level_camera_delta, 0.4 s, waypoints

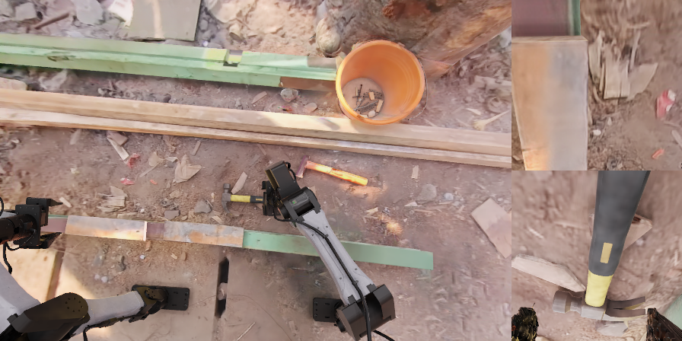R 10 803 67, -37 92 10, 3 12 -99, 56. L -595 709 -1, 2 98 18, 6 -18 98, 86. Camera 914, -3 98 19, 100 3 0

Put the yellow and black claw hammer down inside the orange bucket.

R513542495499503500499 L500500500500500500501
